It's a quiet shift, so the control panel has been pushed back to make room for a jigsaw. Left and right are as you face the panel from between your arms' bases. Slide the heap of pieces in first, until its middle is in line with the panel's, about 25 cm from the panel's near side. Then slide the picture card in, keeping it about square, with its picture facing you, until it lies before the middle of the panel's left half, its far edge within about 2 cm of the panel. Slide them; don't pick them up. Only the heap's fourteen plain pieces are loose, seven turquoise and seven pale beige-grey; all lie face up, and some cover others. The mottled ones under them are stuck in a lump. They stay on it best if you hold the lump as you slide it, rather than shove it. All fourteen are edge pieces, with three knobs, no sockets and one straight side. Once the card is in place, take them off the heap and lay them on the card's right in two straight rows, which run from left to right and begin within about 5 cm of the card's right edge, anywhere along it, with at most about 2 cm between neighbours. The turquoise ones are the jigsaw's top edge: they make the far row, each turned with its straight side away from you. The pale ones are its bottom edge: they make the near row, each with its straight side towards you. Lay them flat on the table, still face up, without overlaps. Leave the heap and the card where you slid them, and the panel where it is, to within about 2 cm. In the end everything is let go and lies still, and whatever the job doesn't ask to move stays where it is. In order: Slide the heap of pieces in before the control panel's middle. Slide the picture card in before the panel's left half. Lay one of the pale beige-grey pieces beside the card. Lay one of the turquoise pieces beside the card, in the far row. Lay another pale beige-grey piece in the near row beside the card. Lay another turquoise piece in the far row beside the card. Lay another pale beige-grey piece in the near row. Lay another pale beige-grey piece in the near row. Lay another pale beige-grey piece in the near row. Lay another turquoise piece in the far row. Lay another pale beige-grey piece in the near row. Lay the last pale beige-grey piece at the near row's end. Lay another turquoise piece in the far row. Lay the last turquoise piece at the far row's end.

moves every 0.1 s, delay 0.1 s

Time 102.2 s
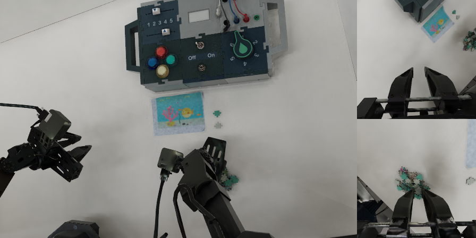C573 R462711227502598482523517596016 L385682247522595524579498438030

R500498501
hold
hold
hold
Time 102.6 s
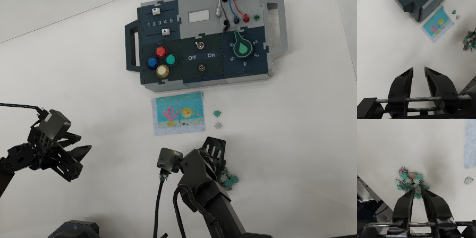C573 R462710227502598483523517596016 L385682247522595524579498438030

hold
R500495501
R500489502
R500491501501523496500
R499495502502547492500
R499498501501559490500
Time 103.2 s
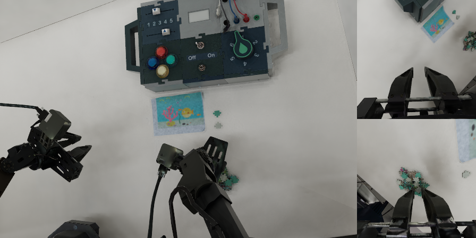C573 R462707227502598483542515590016 L385682247522595524579498438030

R501500500501560490500
R501501501501561489500
R502501501501561489500
R502501501501561489500
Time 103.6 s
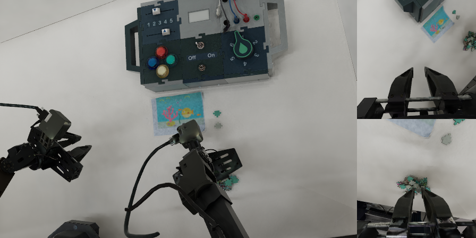C573 R462707228501599483597503523016 L385682247522595524579498438030

R503501500501561489500
R504501500500561489500
R504502499500561489500
R506500509502546492500
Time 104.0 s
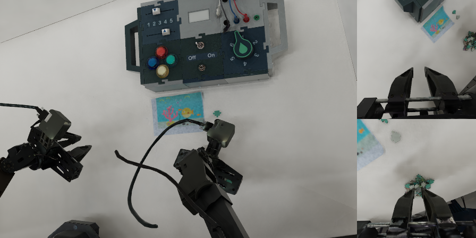C573 R462707228500599483589492454016 L385682247522595524579498438030

R508499517503531494500
R510501530504524496500
R510502539505522497500
R512504543505522498500
